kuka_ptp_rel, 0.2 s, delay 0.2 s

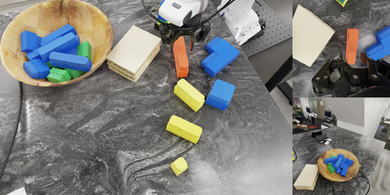R joints 16 -33 4 -161 5 128 -52, 318 117 89, 0 2 -100, -93 38 0, 57. Camera 631 489 685, -21 -40 -89, -89 46 0

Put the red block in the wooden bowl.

PTP_REL {A1 0.03, A2 1.12, A3 0.00, A4 -0.44, A5 0.00, A6 1.57, A7 -0.02}
GRIP(58.1)
